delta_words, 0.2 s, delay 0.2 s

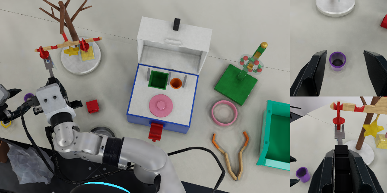R -225 776 285, -32 28 91, 94 -2 34, 16. L -328 865 277, 59 56 58, 70 -2 -71, 49. Camera 946, 0 95 31, 100 0 0

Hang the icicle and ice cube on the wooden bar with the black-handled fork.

R right 42 down 6 near 35 tipaway 2 ccw 1 tipleft 1 close 16 L right 58 down 1 near 2 tipaway 1 cw 13 tipright 2 open 1
